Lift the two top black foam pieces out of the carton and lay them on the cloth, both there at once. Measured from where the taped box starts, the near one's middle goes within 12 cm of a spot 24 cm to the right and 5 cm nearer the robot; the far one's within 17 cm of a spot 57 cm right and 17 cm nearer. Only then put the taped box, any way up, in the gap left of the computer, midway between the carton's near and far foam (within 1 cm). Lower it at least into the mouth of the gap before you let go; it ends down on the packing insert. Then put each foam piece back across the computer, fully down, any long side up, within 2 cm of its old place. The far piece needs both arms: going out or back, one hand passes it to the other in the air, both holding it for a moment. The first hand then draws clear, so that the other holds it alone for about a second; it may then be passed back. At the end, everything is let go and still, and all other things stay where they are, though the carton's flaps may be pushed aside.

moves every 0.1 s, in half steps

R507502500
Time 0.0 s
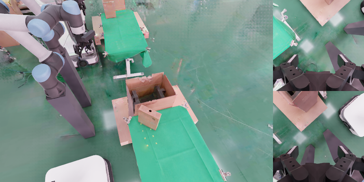C554 R415648434497600499458498409085 L380645553503600499456501410085

R529508498500506500500
R563516495500514500500
R596528494500524500500
R624544494500530500500
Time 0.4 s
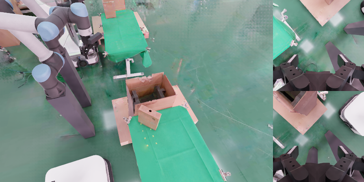C554 R428652433498600499449498414085 L380645553503600499456501410085

R645564494501534498500
R663584495499538497500
R671606496499540497500
R670628498500544500500
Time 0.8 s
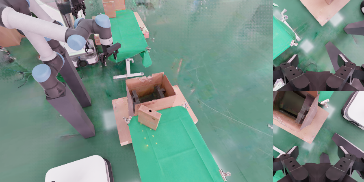C554 R458668432499600499430499429085 L380645553503600499456501410085

R664648501500544500500
R653664504500544500500
R639676507500542500500
R619680507500542500500
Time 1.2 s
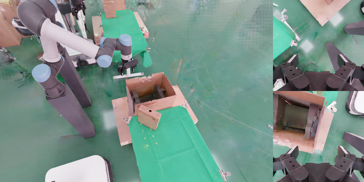C554 R486697432499600499413499451085 L380645553503600499456501410085

R597676508500538500500
R576660509501532498500
R555638509503526499500
R536608510502520501500
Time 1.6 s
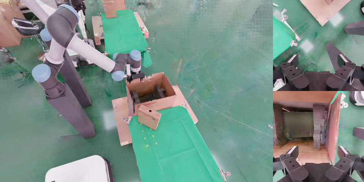C554 R499725434500600500405500469085 L380645553503600499456501410085

R518568506501514503500
R507532504
R499508502
R499504502
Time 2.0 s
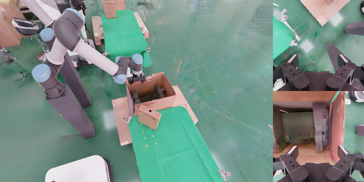C554 R501731434500600500404500474085 L380645553503600499456501410085

R497504501
R497504501
R496502502
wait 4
R498500499500500500477
R500500500500500500477
R500500500500500500478
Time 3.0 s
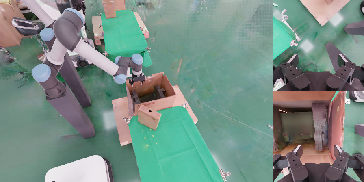C554 R501731434499600500404499474068 L380645553503600499456501410085

R500498500500500500494
hold
hold
R506528497
R517602494
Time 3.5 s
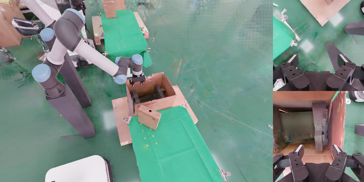C554 R502734434499600500404499474062 L380645553503600499456501410085

R521692487500498500500
R511750485
R495746485
R487678490
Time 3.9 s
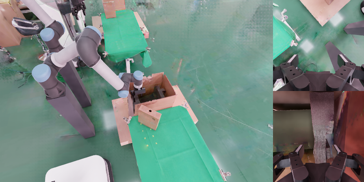C554 R503775432499600500404499473062 L380645553503600499456501410085

R491586492
R498522496
hold
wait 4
R501530498
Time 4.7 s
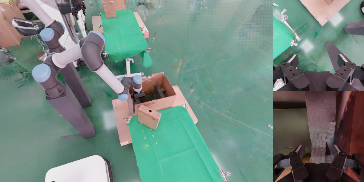C554 R502781432499600500404499473062 L380645553503600499456501410085

R500582500
R499602502
R499568502
R499520502
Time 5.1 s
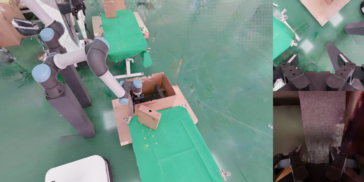C554 R502795432499600500404499473062 L380645553503600499456501410085

hold
hold
hold
R500498500501498498460
R500498500501498498460
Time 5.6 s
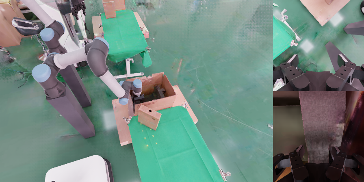C554 R502795432499600500404499473060 L380645553503600499456501410085

R500498500500500500460
R502498501498500499460
R500498500498500499466
R500498500500500500466
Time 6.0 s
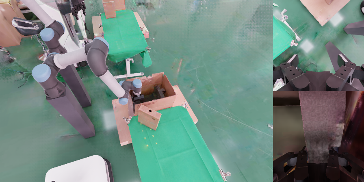C554 R502795432500600500404500472034 L380645553503600499456501410085

R500500500500500500466
hold
R507480500
R515432502
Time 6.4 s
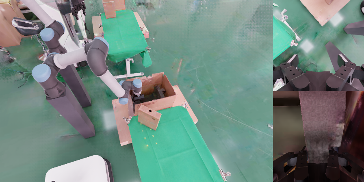C554 R502793432500600500404500472034 L380645553503600499456501410085

R529362506
R531298511
R521254515
R502236517
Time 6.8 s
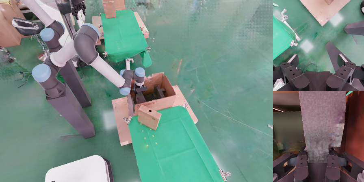C554 R507756433500600500404500472034 L380645553503600499456501410085

R483238518
R467266518
R461316514
R469384510
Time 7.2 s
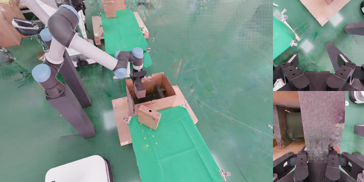C554 R502717436500600500404500472034 L380645553503600499456501410085

R484450504
R495488501
hold
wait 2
R507500492500504500490
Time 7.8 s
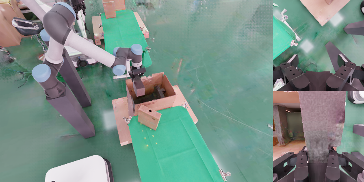C554 R501713436500600500404500472034 L380645553503600499456501410085

R530498464500518500490
R560498421500536500490
R587498375500554500490
R603498336502566501490
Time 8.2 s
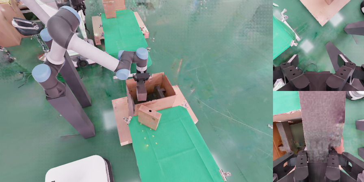C554 R512712421500600500400500496034 L380645553503600499456501410085

R608498299502578501490
R602502270502586501490
R587504248499592502490
R567506235500592500490
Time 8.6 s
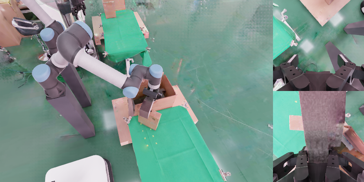C554 R530711379500600500413500549034 L380645553503600499456501410085

R543506236500590500490
R520510248500586500490
R503510273500578500490
R489512308500564500490
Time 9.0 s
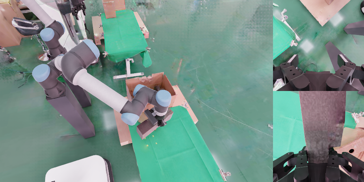C554 R534712340500600500445500583034 L380645553503600499456501410085

R485510352502548501490
R486510409502530501490
R492508458502514501490
R497506489
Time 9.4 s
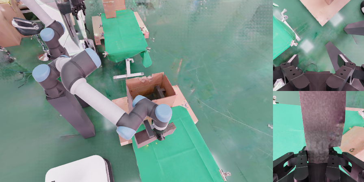C554 R532712320500600500465500594034 L380645553503600499456501410085

R500506496
R500506496
R499506497
R499506497
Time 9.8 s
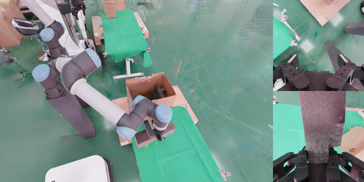C554 R532713320500600500465500594034 L380645553503600499456501410085

R501504498
hold
hold
hold
R505540496
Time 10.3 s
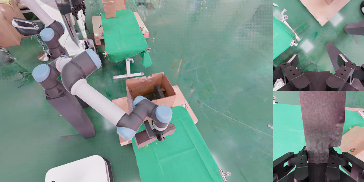C554 R532713320500600500465499594034 L380645553503600499456501410085

R516640489
R519762488
R511706493
R496728502
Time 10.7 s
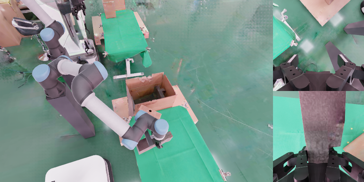C554 R534748318499600501465499594034 L380645553503600499456501410085

R486728508
R480736514
R488610509
R498526503
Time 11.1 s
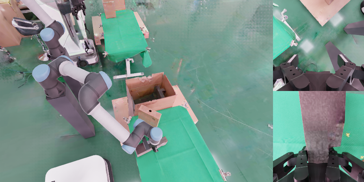C554 R531781320500600501465499594034 L380645553503600499456501410085

hold
hold
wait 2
R500498500498500499529
R500498500498500499529
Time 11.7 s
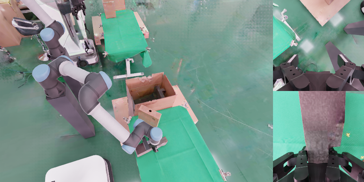C554 R531781320500600500465500594038 L380645553503600499456501410085

R500498500500500500529
R503496499500500500521
R502498501500500500509
hold
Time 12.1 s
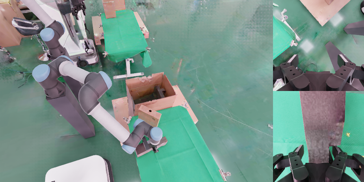C554 R532781320500600500465500594063 L380645553503600499456501410085

hold
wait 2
R503466499
R504388498
R500292500
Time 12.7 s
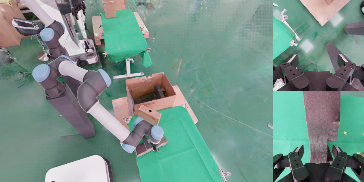C554 R532769320500600500465500594063 L380645553503600499456501410085

R489234507
R478242515
R478314515
R486412508
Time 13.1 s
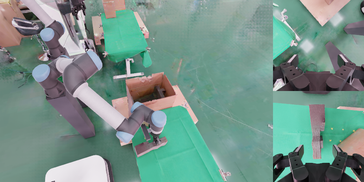C554 R529731322500600500465500594063 L380645553503600499456501410085

R496476502
hold
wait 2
R506500513500494500500
R522500550500482500500
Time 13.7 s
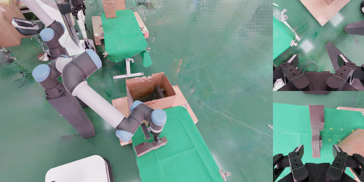C554 R529728323500600500463500593063 L380645553503600499456501410085

R542502606499462497500
R559506664498442496500
R568506716498424496500
R567506754498412496500
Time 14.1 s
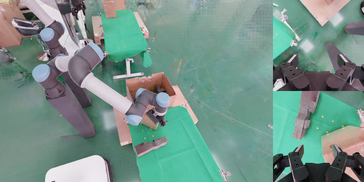C554 R539729355502600499431501573063 L380645553503600499456501410085

R555506782499404495500
R539506798499398495500
R518504805497398494500
R499504798497400494500
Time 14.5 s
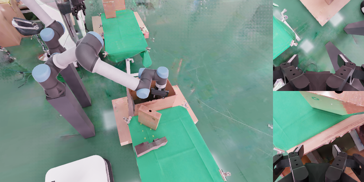C554 R545731409505600500402505517063 L380645553503600499456501410085

R481504778497406494500
R468504748499414495500
R462504707498428496500
R465502658498446496500
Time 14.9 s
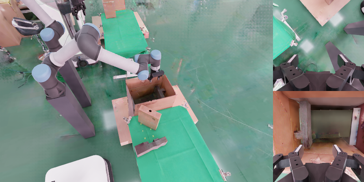C554 R540732452507600502406508466063 L380645553503600499456501410085

R477500598499466497500
R489498542501484498500
R499496509
R500496500
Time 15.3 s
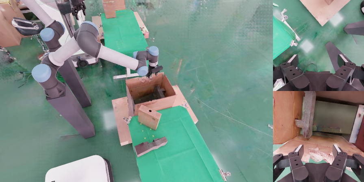C554 R538732461508600503411508456063 L380645553503600499456501410085

hold
hold
hold
hold
R510510503
